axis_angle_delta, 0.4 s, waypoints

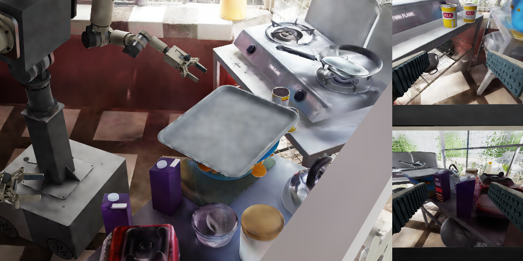R 531 -580 246, 84 53 -10, 53 -85 0, 76. L 609 381 79, 90 -1 -43, -2 -100 0, 76. Base. Camera 1384 -1347 1326, -33 70 -63, 91 42 0

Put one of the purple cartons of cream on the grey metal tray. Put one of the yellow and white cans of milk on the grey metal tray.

right position: 0.0 -0.4 0.6; rotation: 0.24 -0.81 0.54 1.2
left position: 0.3 -0.2 0.5; rotation: -0.64 -0.74 -0.22 0.6
base: 0.0 0.0 0.0
